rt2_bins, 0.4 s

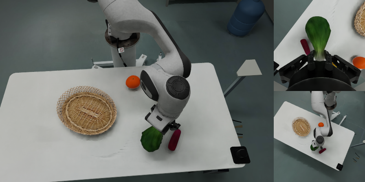R 695 17 120, -1 1 -100, -85 -53 1, 37. Camera 905 -168 887, -45 14 -88, 28 96 1

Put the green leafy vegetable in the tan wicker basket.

0 127 128 128 128 128 128 255
